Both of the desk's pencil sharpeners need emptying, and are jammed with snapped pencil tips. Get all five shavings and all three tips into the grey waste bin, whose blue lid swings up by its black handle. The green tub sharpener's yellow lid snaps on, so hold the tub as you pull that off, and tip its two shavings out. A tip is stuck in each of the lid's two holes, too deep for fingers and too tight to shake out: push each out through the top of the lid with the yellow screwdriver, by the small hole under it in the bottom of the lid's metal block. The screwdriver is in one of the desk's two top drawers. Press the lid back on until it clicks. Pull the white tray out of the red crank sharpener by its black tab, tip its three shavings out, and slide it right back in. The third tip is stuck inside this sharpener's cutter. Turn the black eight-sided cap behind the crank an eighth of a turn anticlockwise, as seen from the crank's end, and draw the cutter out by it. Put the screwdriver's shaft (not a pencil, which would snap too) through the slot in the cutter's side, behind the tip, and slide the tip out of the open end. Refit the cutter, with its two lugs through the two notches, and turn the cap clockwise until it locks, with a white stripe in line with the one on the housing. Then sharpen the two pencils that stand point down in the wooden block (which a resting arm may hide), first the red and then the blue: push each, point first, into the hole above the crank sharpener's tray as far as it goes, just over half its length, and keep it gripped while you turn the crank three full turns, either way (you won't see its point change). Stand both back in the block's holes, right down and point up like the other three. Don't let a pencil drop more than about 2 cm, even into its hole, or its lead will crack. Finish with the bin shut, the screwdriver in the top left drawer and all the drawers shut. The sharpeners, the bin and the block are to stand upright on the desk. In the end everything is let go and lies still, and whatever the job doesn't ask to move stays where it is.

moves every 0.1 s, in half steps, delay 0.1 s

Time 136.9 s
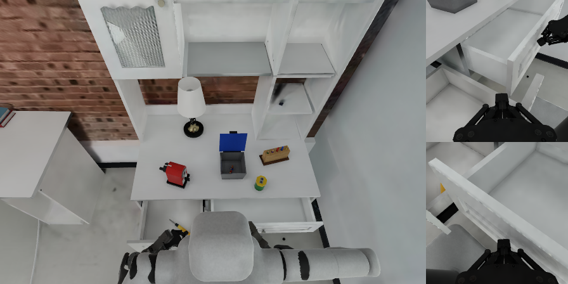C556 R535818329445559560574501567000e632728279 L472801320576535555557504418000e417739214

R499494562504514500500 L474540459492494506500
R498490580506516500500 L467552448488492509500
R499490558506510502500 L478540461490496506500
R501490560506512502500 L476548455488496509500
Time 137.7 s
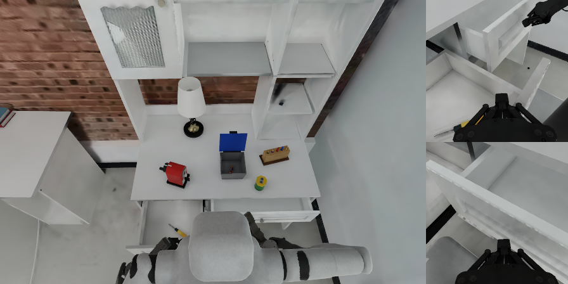C556 R534819340452559565581501559000e631733282 L468806314572539557561503421000e419734210

R500496508
R500496508
R500496508
R500496508
R500492534504506500500 L500476500
R499490560504512500500 L500452498
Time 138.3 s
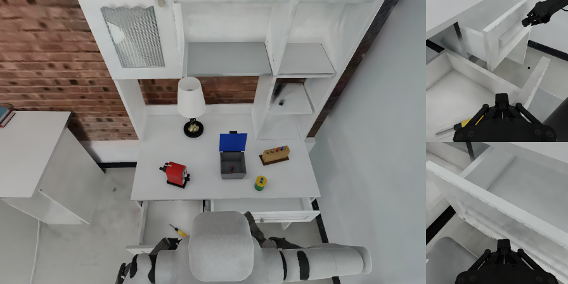C556 R534819341453559565582501558000e630734282 L468805313572540557561503421000e419733210

R500488572504514502500 L500452492
R502484582508516502500 L495470484498500500500
R502482582508516500500 L486486461496498502500e539464472
R502484578506516500500 L479494441494496502500e556456465
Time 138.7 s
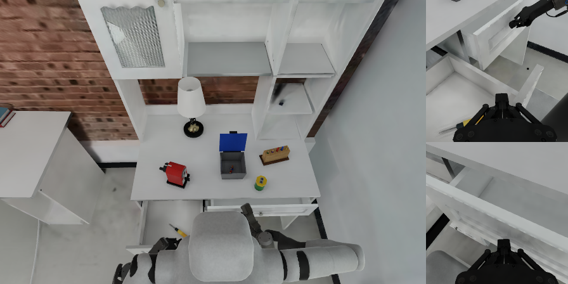C556 R534818353459559570587501550000e628738285 L467798310572540557561503421000e420726207

R500486550506510500500 L475504435492494502500
R501490524504504500500 L475508439494494502500
R500496506 L484522457494496502500e551494483
R500496504 L491532474494496502500e556522489
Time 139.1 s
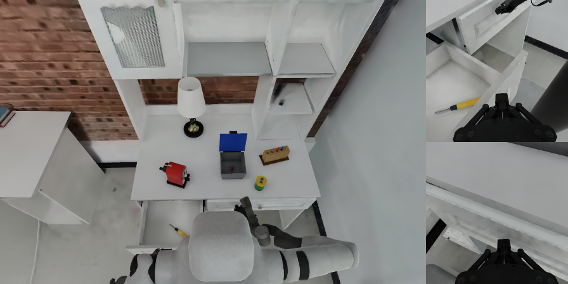C556 R534817361463557573589500545000e626741288 L462799298569544557563501423000e429719202

R500496504 L494548498496494504500
R500496504 L498564504496496504500
R500496504 L502554506e524548507
R500496504 L504548510498496502500e526546507
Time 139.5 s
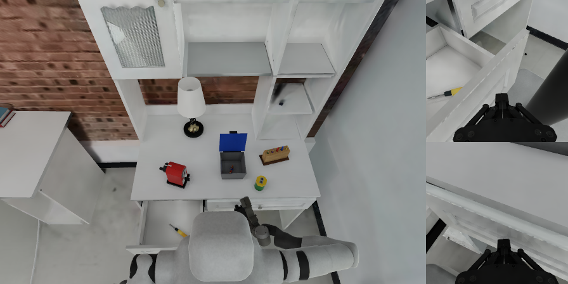C556 R534817361463557573589500545000e626741288 L461810296567548557565500424000e436725202

R500496504 L503552516498494504500
R500496504 L505538530498492502500
R500496504 L508522540498490502500
R500496504 L509508560498486502500
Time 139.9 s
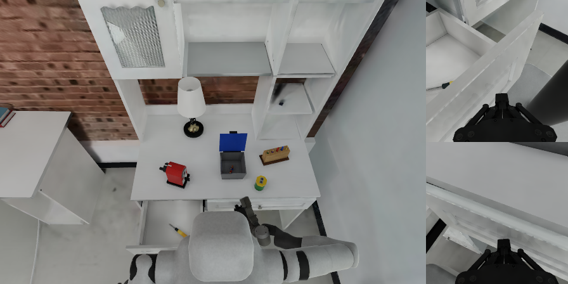C556 R534817361463557573589500545000e626741288 L461819299563552558568500427000e439733203

L512500574498484502500
L508494584502484502500e493536516
L506490588504486500500e483538521
L507492568502490500500
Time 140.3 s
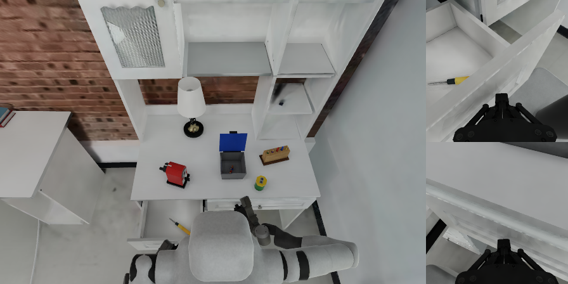C556 R534816361463557573589500545000e626741288 L462821312554555563576499435000e441739206

L505490570502490500500
L502492576502488500500
L502490574504488500500e489538525
L502490574502486502500e485538529
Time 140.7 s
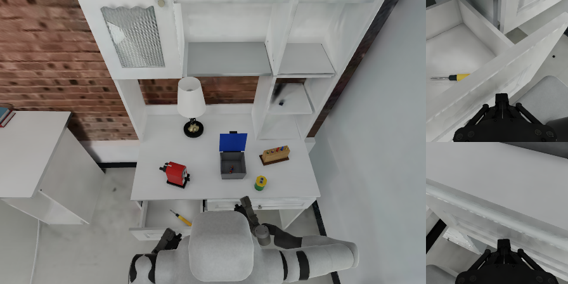C556 R534816361463557573589500545000e626741288 L461821325549556567581499442000e441747210

L504492576500488502500
L503488572502490500500
L502488574504488500500
L501492570502488500500
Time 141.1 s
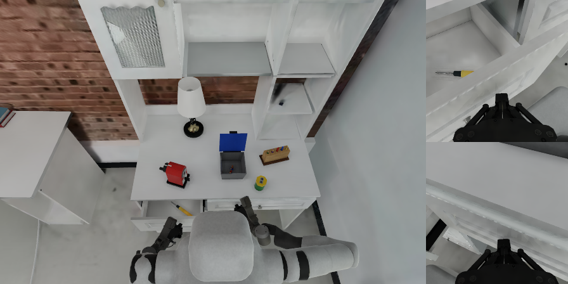C556 R534816361463557573589500545000e626741288 L461821338542557570586499449000e440755216

L501492566502490500500e492536538
L502492546502494500500e483522527
L504492536502496502500
L504494532502494500500
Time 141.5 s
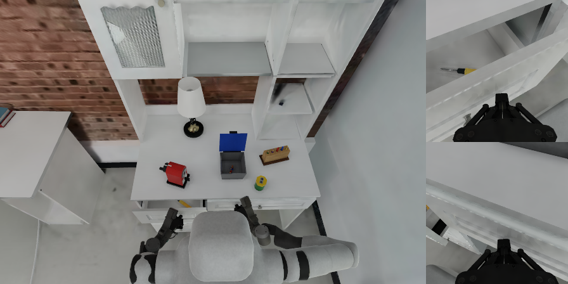C556 R534816361463557574589500545000e626741288 L460821348536558573590500455000e439761222

L504494534
L503494528502496500500e491514518
L503494524e487510515
L503494520500498500500
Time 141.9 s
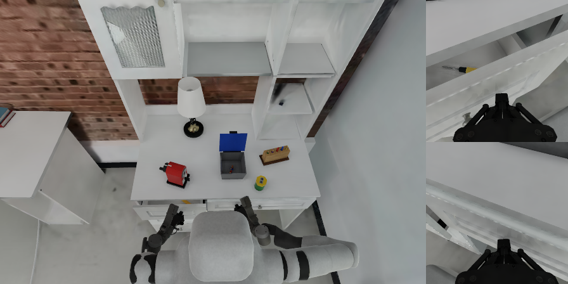C556 R534816361463557574589500545000e626741288 L460821353534558574591500459000e439764225

L503494520
L503494520502498500500
L503494520
L503494514
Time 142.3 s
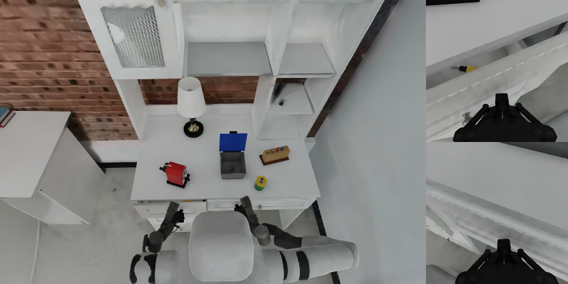C556 R534816361463557574589500545000e626741288 L460821356533558574592500460000e439765227

L502494508
L502494506
L502494506
L502496504
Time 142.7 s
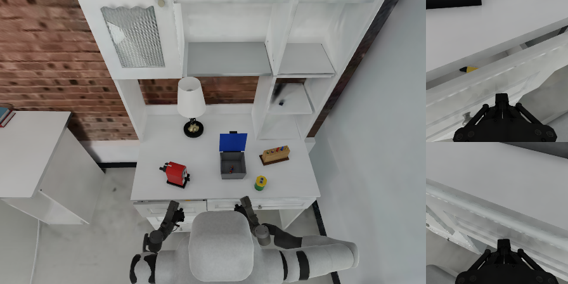C556 R534816361463557574589500545000e626741288 L460821357532558575592500460000e439766228

L502496502
L502496502
L502496504
L502496504
L502496502
L502496502
L502496502
L502496502
L502496502
L502496502
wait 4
R500500506 L500500506
R498500510 L501500512
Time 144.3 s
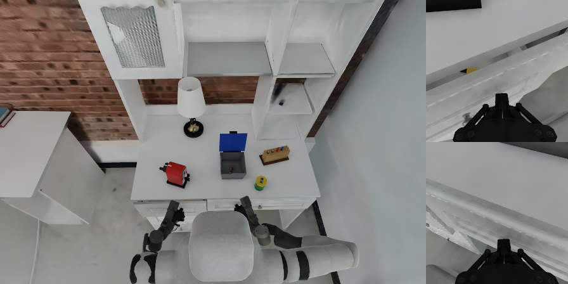C556 R534816361463557573589500545000e626741288 L461820357533558575592500460000e439766228

R499500516 L499500516
R499500518 L499502516
R499500516 L499502514
R499500516 L499502514
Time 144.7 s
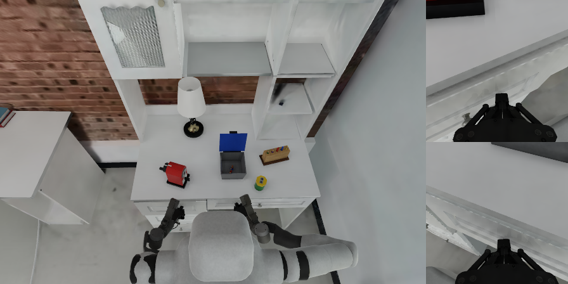C556 R534816364464557574590500545000e626741289 L461820360532557575592500460000e439768231

R501500516 L499502514
R501500516 L499502514e485506515
R501498522 L499502514e483506515
R500500500500500500500 L500500500
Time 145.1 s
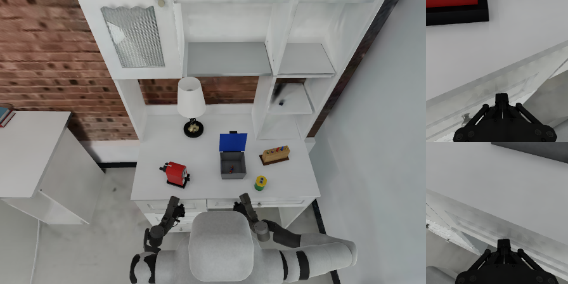C556 R534817365463558572589501545000e625742289 L461820362533558575592500460000e438769233

R500500500 L500500500
R500500500
hold
hold
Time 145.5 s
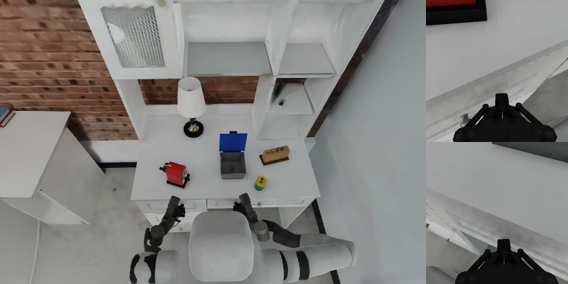C556 R533817365463558573589501545000e625742289 L461820362533558575592500460000e437769233

hold
R501490476 L499494484
R500480454498498500500 L500486466
R487484449498494502530 L498486452
R478488461500490504530 L496488452
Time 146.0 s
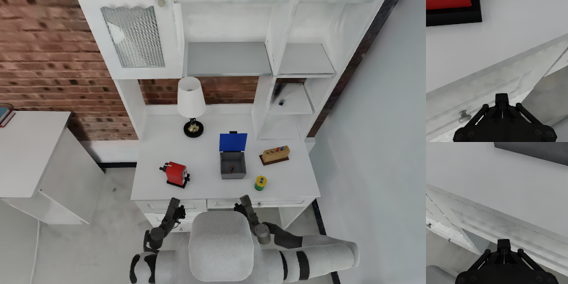C556 R534814361462557573589500546003e626740288 L462818359533557575591500460000e437767230

R458480468504482508523 L497494470
R443472473507476512505 L497502486
R457482480504482508500 L496504496
R457478490504482506500 L496504496
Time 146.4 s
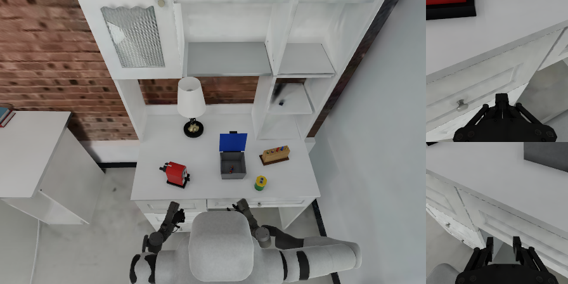C556 R526809356451551570583503556029e627739287 L462816354533557575591500460000e437763225

R444468493504478508500 L496504498
R444464495506478508500 L498504498
R446464503506478508500 L498504498
R442462511504476506500 L498504498
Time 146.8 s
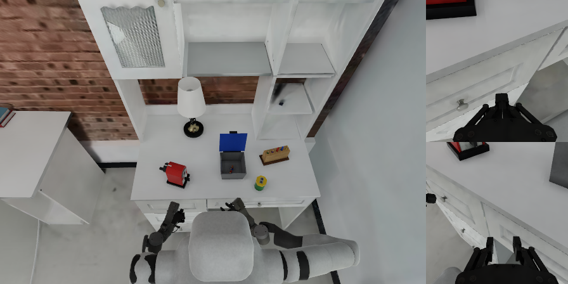C556 R515802355439545565574504567029e626740289 L462816354533557575592500460000e437763225

R445462517506478506500e487516515 L496504498
R449464525506478504500e485518519 L496504498
R449468530504478504500 L498504498
R452464536504478504500 L498504498
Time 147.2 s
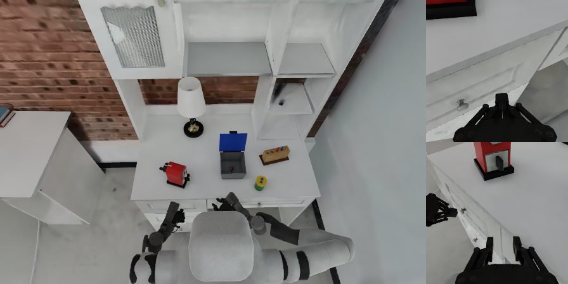C556 R504795359427540555561504579029e623742294 L461816354533557575592500460000e437763225

R452470540504478502500 L498504498
R454474546504480502500 L498504498
R456474548502482502500 L498504498
R456478552502482502500
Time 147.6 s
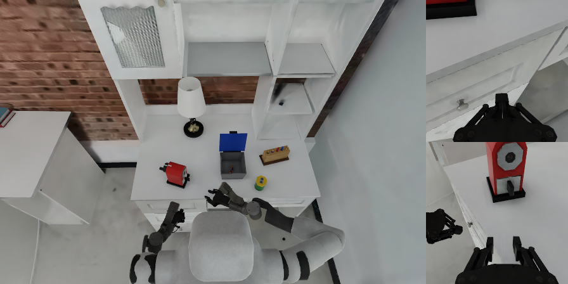C556 R494788367418537544549502587029e618745302 L461816354533557575592500460000e437763225

R458482552502482502500 Le490498500
R466490548502486500500 Le490498500
R478494535502490500500e471512525
R481496527500492500500e475512519
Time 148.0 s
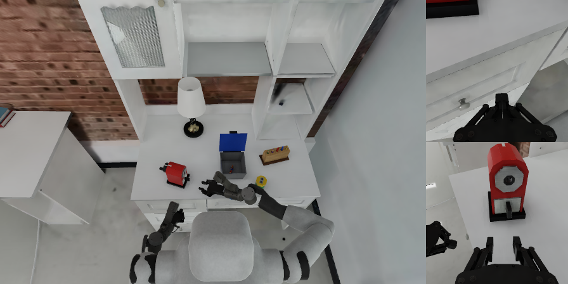C556 R486784376413535536538501592029e611746311 L461816354532557575592500460000e436763225

R485500523498492500500
R487500521500494500500
R489500519500496500500
R488502511
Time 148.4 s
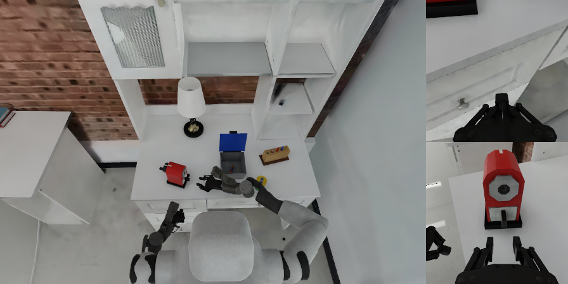C556 R483783381412534532534500594029e607748315 L461817354533557575592500460000e436763225

R490502510498496500500
R492502508498494500500
R492502510
R492502508500496500500
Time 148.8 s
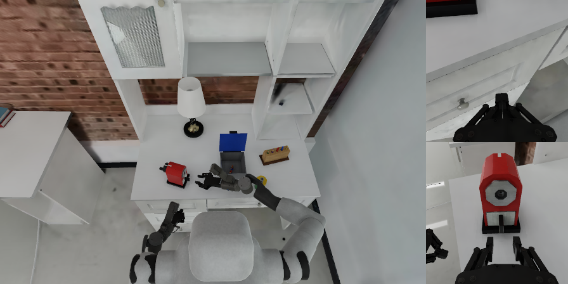C556 R481783384411534529532501595029e605748318 L461817354533558575592500460000e436763225

R494502502
R498504498
R500506496
R500506494
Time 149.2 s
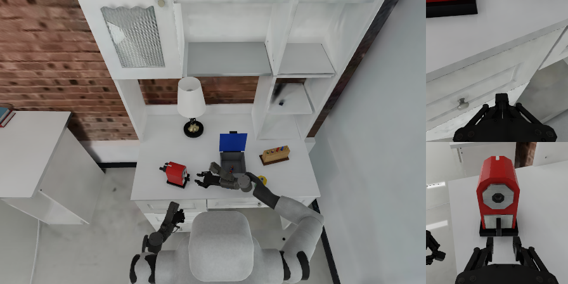C556 R481782385410534528530500595029e603748319 L461817354533558575592500460000e436763225

R500506494
R500506494
R500506496
R498506494
R500504496
R500504496
R500504496
R500504496
R500504498
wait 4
R482514503
R462526508
R452532508
R454534510
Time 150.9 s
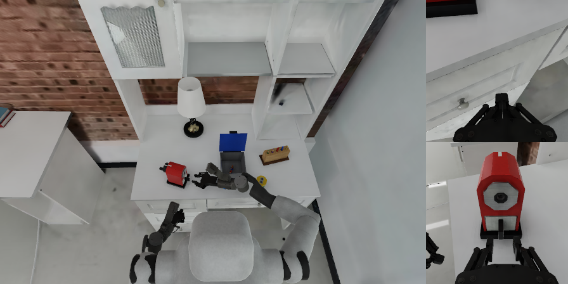C556 R476786385410534528530501595029e600749321 L461817354533558575592500460000e436763225

R462528510
R468522510
R474514509
R474510507
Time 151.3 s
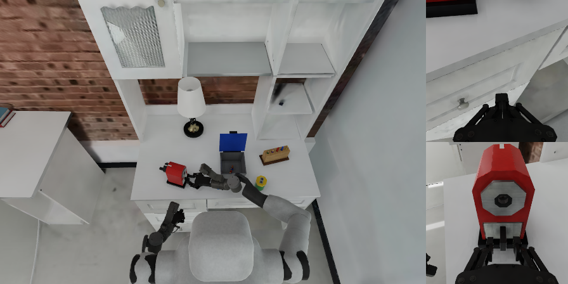C556 R468791387410534528530501595029e592752323 L461817354533558575592500460000e436763225

R486506507500500500470
R496502504500500500471
R500498504500500500482
R500498500500500500492
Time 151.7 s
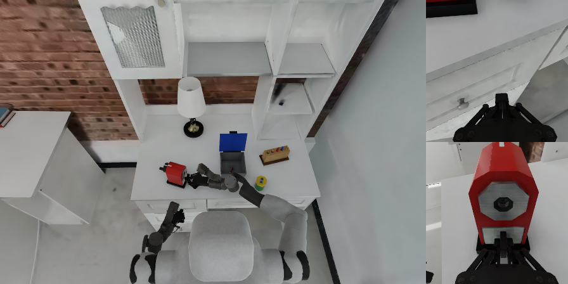C556 R466792388410534528530501595009e590753324 L461817354533558575592500460000e436763225

R500498500500500500491
R500498500500500500491
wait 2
R510498498
R522498493
R541498488
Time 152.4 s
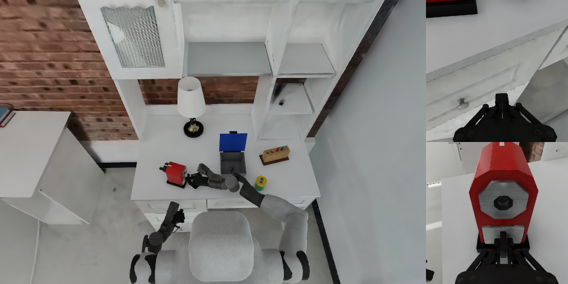C556 R467792388410535528530501595009e591753323 L461817354533558575592500460000e436763225

R555498481
R557498481e546502464
R549498484e536504466
R539498488
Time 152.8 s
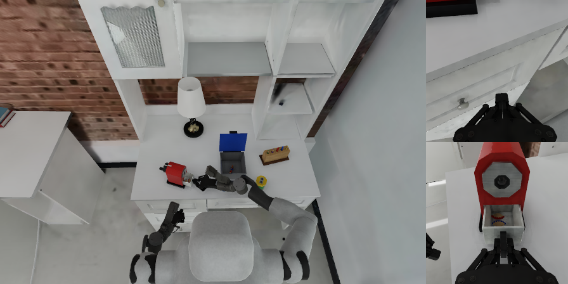C556 R477792384410535527530501596009e599752319 L461817354533558575592500460000e436763225

R524498493
R518498493
R518498493
R520498495
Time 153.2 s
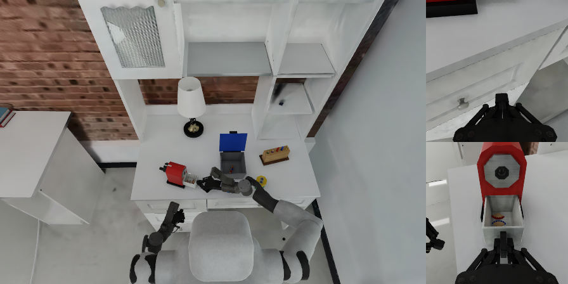C556 R483792383410535527530501595009e603751316 L461817354533558575592500460000e436763225

R516498493
R514498495
R514498495
R516498495
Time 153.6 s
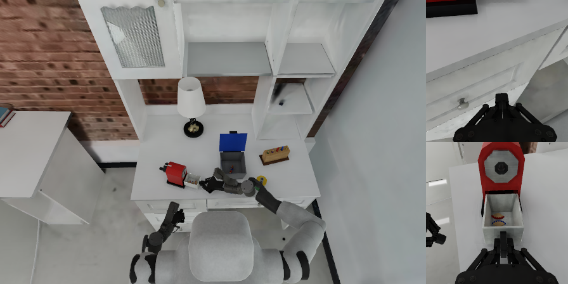C556 R486792382410535528530501595009e606750314 L461817354533558575592500460000e436763225

R512496495
R504496498
R500496498
hold
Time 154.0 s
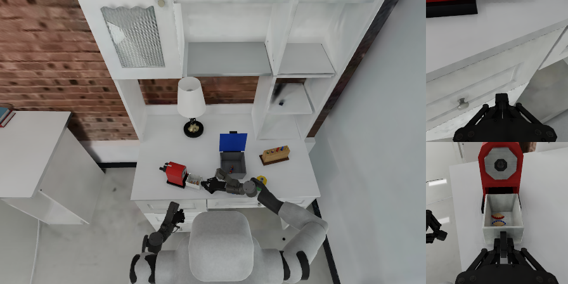C556 R488792381410535528530501595009e608749313 L461817354533558575592500460000e436763225

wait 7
R506476498502500498491
R514452495504502498491
R528442497512508493491
R538448494519512489491
R554448503523514487491
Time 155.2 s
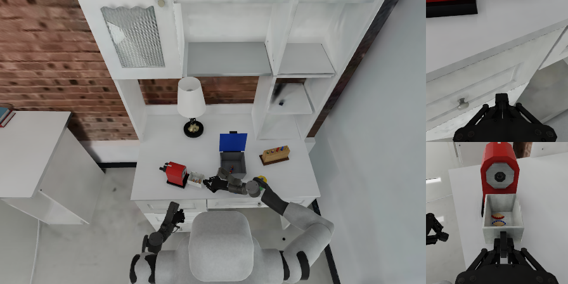C556 R492784380413536533533495594009e613746310 L461817354533558575592500460000e436763225

R565444515525516485491
R567454529523516485491
R560458531521512487491
R560466535519512487491e521482477
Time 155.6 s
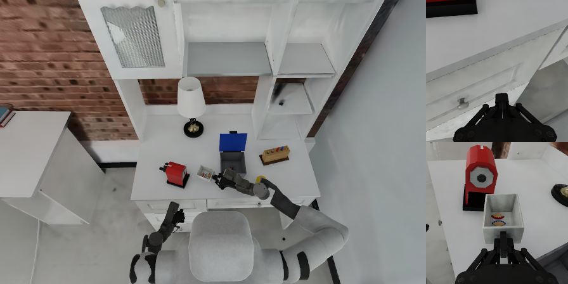C556 R505774384421538548541477588009e621739305 L461817354533558575592500460000e436763225

R535478522512508491491e511494483
R535482522510508494491
R548478532513508489491
R562472543517512487491
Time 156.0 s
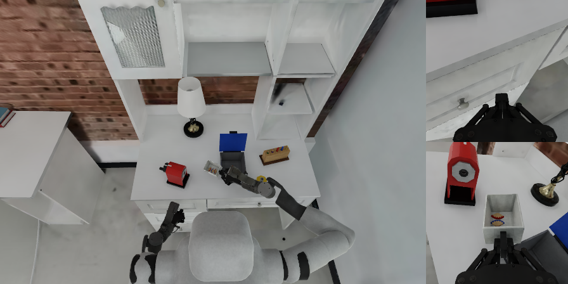C556 R513770389426539556545466583009e624736301 L461817354533558575592500460000e436763225

R537478526512508493491
R537482524512508493491
R548480530513508489491
R556478535515510489491
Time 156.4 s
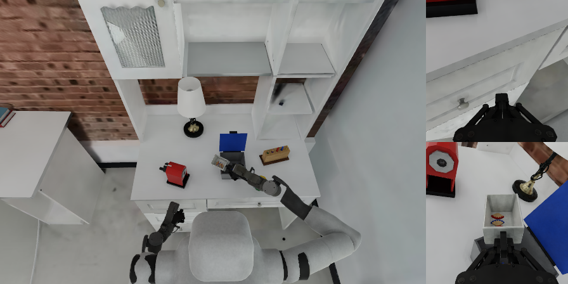C556 R523766395432538563547456576009e626732299 L461817354533558575592500460000e436763225

R541480528512508491491
R533486522510508494491
R531488521510508494491
R527490515508506494491
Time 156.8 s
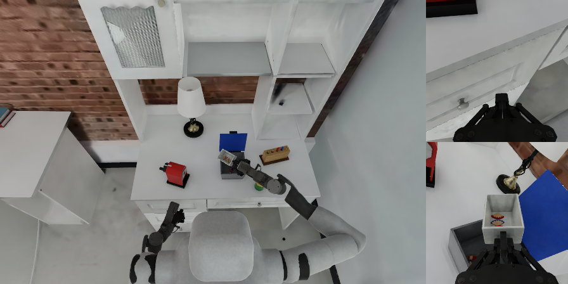C556 R530763399438536570548447570009e628729297 L461817354533558575592500460000e436763225

R521490511506504496491
R519490511506504496491
R517492511506504496491
R514492509504504496491
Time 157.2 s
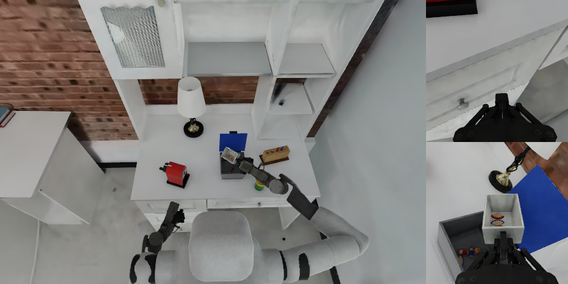C556 R534762401441536573548443567009e629728296 L461817354533558575592500460000e436763225

R514492509504504498491
R514490509506504498491
R510494508
R504498504
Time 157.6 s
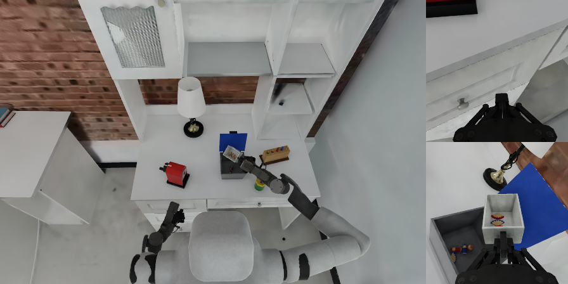C556 R537760403443535575548441564009e629727295 L461817354533558575592500460000e436763225

hold
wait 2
R502498502513492481491
R502500500526484463491
R500500500532480458491
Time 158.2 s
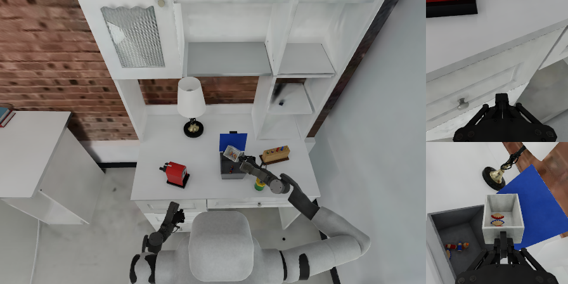C556 R537760403444535575540432561009e630727295 L461817354533558575592500460000e436763225

R498500498532480458491
R500502500530480458491
R500502498530480458491
R500500500532480456491
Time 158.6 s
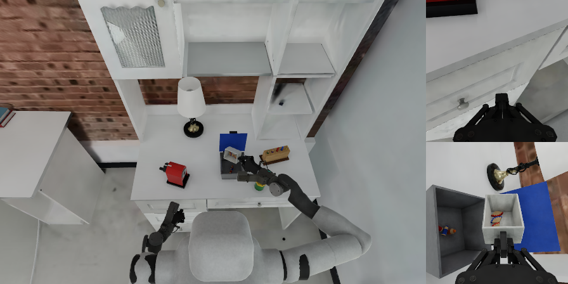C556 R537760403443534575507411546009e630725296 L461817354533558575592500460000e436763225

R502502500532482456491
R500500500530482458491
R500500498530480458491
R500498500532480458491
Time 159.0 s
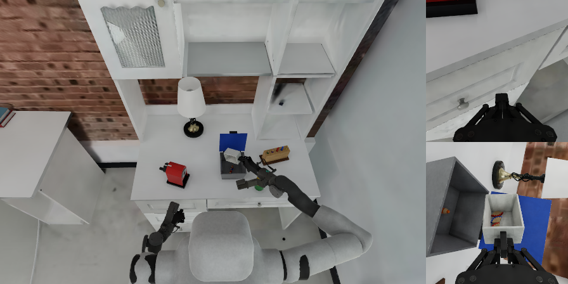C556 R537760403444534575473406523009e630724297 L461817354533558575592500460000e436763225

R502502500532480458491
R500502500530482456491
R502502500530482456491e500504500
R500498500532480458491e500506498
